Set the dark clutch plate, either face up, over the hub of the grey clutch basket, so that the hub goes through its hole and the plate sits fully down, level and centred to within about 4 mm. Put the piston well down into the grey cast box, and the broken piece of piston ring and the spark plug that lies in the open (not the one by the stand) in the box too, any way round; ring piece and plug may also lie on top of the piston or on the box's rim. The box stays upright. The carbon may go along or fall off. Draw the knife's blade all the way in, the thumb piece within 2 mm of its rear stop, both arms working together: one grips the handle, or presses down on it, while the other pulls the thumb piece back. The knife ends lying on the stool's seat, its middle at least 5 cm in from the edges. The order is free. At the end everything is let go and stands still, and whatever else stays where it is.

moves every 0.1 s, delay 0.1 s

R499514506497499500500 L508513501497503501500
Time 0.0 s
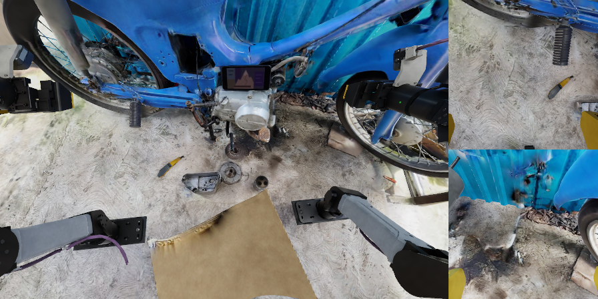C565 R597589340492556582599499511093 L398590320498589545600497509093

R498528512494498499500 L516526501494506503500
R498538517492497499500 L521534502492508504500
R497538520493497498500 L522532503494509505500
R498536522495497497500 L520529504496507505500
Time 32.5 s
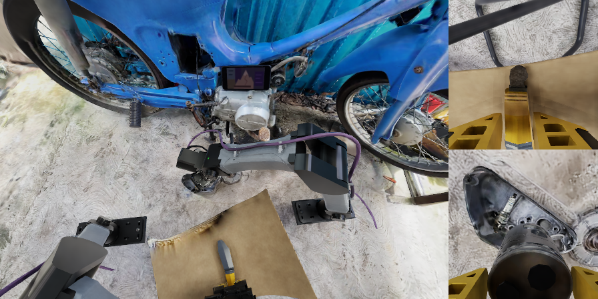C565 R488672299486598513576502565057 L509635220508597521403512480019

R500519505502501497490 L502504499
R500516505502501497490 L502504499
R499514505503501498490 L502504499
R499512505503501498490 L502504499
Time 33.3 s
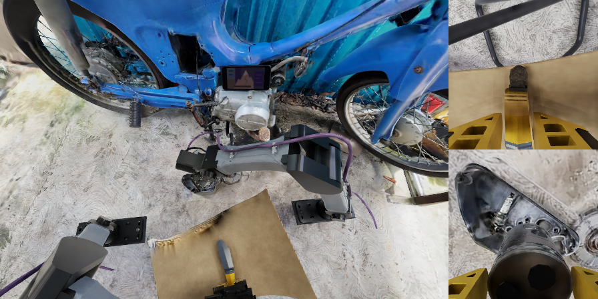C565 R488675299489598513576500564057 L509635220508597521403512480019

R500506504 L502504500
R498501503 L502504500
R498499503 L502504499
R498499502 L502504499
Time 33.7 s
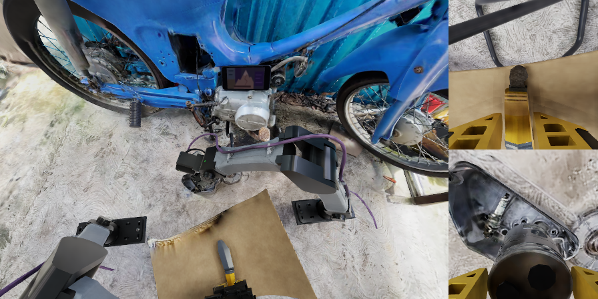C565 R488677299490598514577498564057 L509635220508597521403512480019

L502504499
L502504499
L502504499
L502504499
R500506500 L502504499
R501513500 L502504499
R501522499 L502504499
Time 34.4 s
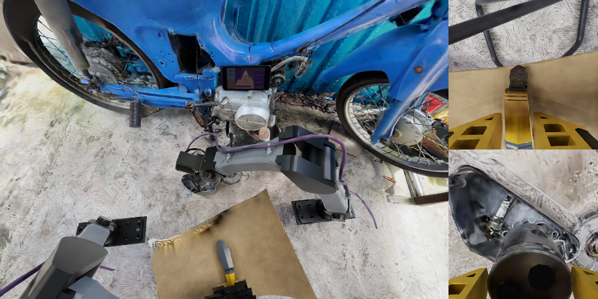C565 R487677299489598515577499564057 L509635220508597521403512480019

R503527499 L502504499
R505528498 L502504499
R507521498 L502504499
R508518498 L502504499
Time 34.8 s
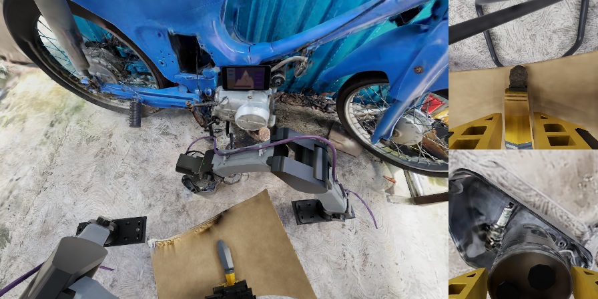C565 R486683300488598515577500564057 L509635220508597521403512480019

R508517498 L502504499
R509518497 L502504499
R511520497 L502504499
R511520497500500497490 L502504499
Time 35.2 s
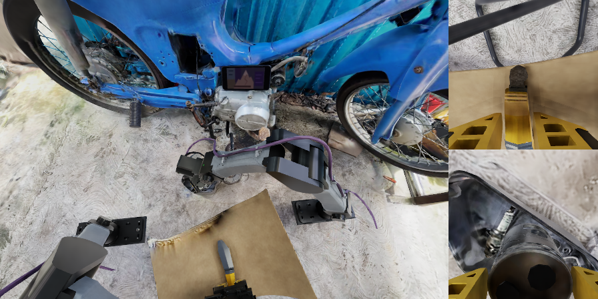C565 R485685300487598515577500564057 L509635220508597521403512480019

R511519497 L502504499
R510517497 L502504499
R510514498 L502504499
R510512498 L502504499
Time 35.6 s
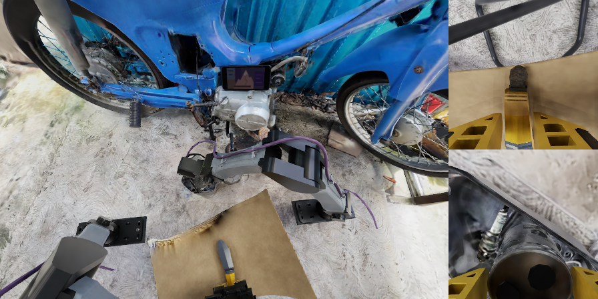C565 R485688300487598516577500564057 L509635220508597521403512480019

R511510498499500497490 L502504499
R511509498499500497490 L502504499
R511509497499500497490 L502504499
R511509497499500497490 L502504499
R510508497499500497490 L502504499
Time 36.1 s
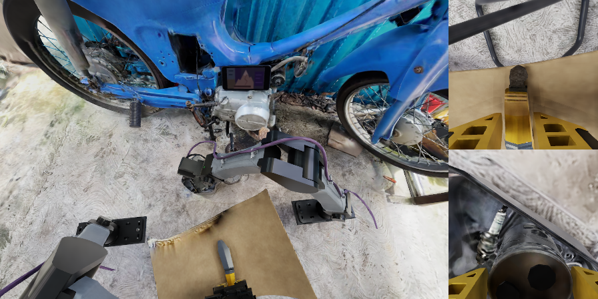C565 R486689300487598516577500564057 L509635220508597521403512480019

R506506498 L502504499
R504504498 L502504499
R504504499 L502504499
R504504499 L502504499
R504504499 L502504499
R504504498 L502504499
R504504498 L502504499
R504503499 L502504499
R504503499 L502504499
R504503499 L502504499
R504503499 L502504499
R504503499499500499514 L502504499
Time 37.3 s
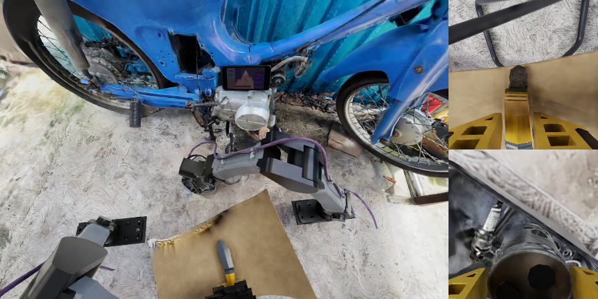C565 R487690300488598516577499564057 L509635220508597521403512480019

R504503498499500499512 L502504499
R504503498499500499511 L502504499
R498499499 L502504499
R495495500 L502504499
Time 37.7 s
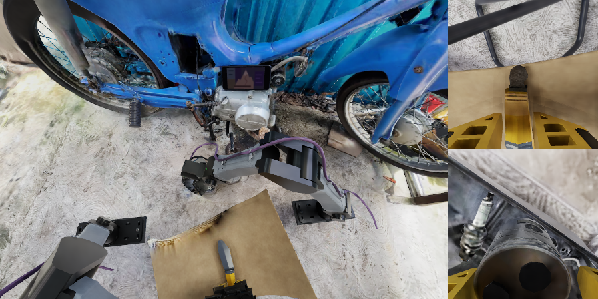C565 R489692299490598515577498564068 L509635220508597521403512480019

R495495500 L502504499
R494483501 L502504499
R494472501 L502504499
R495463500 L502504499
R495454500 L502504499
R507453502502507502500 L502504499
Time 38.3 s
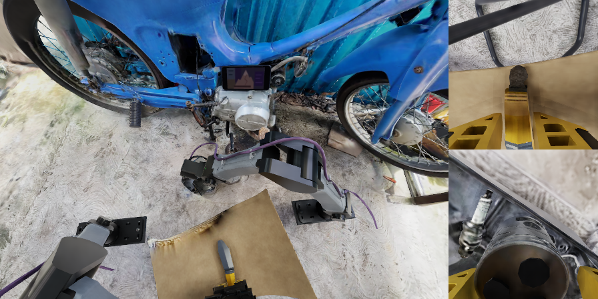C565 R490691299492599515577497564068 L509635220508597521403512480019

R519457504503514502500 L502504499
R534469505505521500500 L502504499
R546483506506526498500 L502504499
R548494508506529497500 L502504499
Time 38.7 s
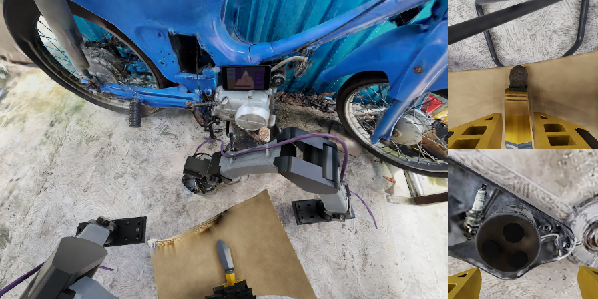C565 R495683299493598517583496556068 L509635220508597521403512480019

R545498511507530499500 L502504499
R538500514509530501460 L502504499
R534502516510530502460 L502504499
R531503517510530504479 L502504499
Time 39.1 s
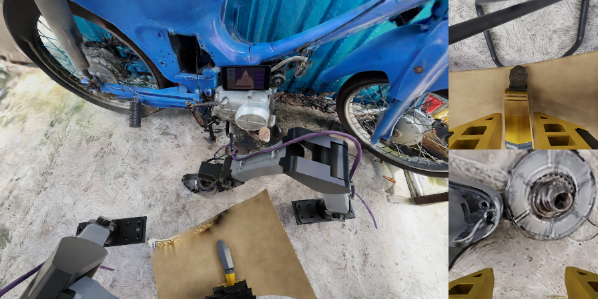C565 R512687299507598520593487534039 L509635220508597521403512480019

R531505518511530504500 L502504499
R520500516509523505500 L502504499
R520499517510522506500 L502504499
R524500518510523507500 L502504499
